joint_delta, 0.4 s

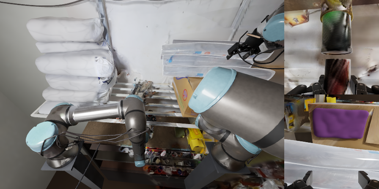R joints 44 -127 111 -96 -70 -42, 374 -526 982, 48 -1 -88, 1 100 -1, 87. L joints 7 -3 92 -236 -23 -30, 450 -61 392, 96 -20 -20, 21 98 0, 51. Camera -254 2 1236, 76 2 -65, 2 -100 -1

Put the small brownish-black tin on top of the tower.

R500500500500500500501 L498507494501501498460
